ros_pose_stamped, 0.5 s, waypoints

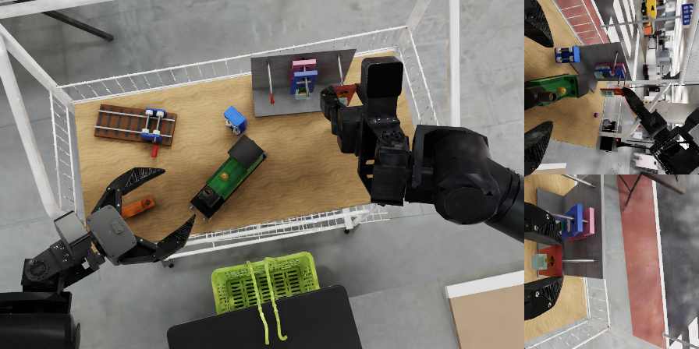R 501 -245 188, 73 -9 -67, -14 -99 -2, 40. L 398 53 171, 38 -89 -25, -92 -39 0, 94. Camera 205 -27 979, 23 -6 -97, -24 -97 0
right_pose: {position: {x: 0.5009, y: -0.2448, z: 0.1876}, orientation: {x: 0.912, y: -0.067, z: 0.404, w: 0.021}}
right_gripper: {position: 0.0399}
left_pose: {position: {x: 0.3981, y: 0.0531, z: 0.1715}, orientation: {x: 0.659, y: -0.434, z: 0.512, w: 0.340}}
left_gripper: {position: 0.0942}

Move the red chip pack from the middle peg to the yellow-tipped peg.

right_pose: {position: {x: 0.5129, y: -0.2459, z: 0.1850}, orientation: {x: 0.912, y: -0.066, z: 0.404, w: 0.020}}
right_gripper: {position: 0.0000}
left_pose: {position: {x: 0.3980, y: 0.0531, z: 0.1715}, orientation: {x: 0.659, y: -0.434, z: 0.511, w: 0.340}}
